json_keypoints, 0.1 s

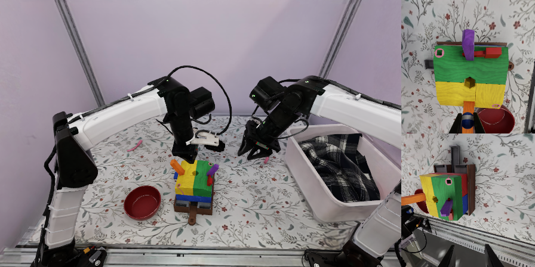R 232 -118 228, 3 46 -89, -8 -89 -46, 33. L 240 50 197, 3 -15 -99, -100 6 -4, 13. Camera -172 9 649, 77 2 -64, 2 -100 -1
{"right": {"points": [228.6, -172.3, 334.4, 234.1, -94.0, 239.8, 229.6, -141.3, 215.5]}, "left": {"points": [236.7, 67.4, 315.2, 223.3, 50.5, 196.0, 256.5, 48.5, 197.2]}}

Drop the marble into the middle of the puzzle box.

{"right": {"points": [228.5, -171.4, 332.6, 233.4, -93.0, 238.0, 228.7, -141.3, 213.3]}, "left": {"points": [240.5, 64.0, 301.1, 230.5, 42.9, 183.0, 250.5, 42.7, 183.0]}}
